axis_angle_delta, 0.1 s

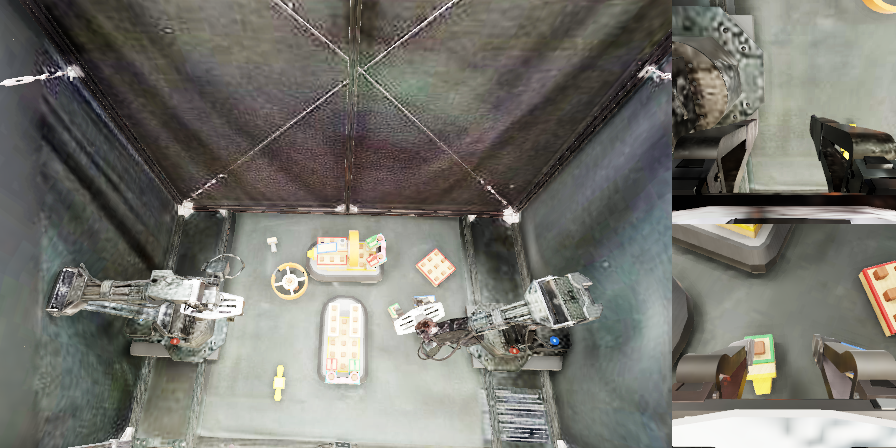R 76 -185 74, 55 23 -80, 40 -92 2, 52. L -2 334 200, 0 -1 -100, 0 -100 1, 45. Camera -219 19 1228, 44 2 -90, 3 -100 0

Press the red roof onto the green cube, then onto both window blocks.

right position: 3.1 -1.6 0.2; rotation: -0.07 0.32 -0.95 12.7; gripper: 5.3
left rotation: -0.42 0.06 -0.91 0.1; gripper: 4.6
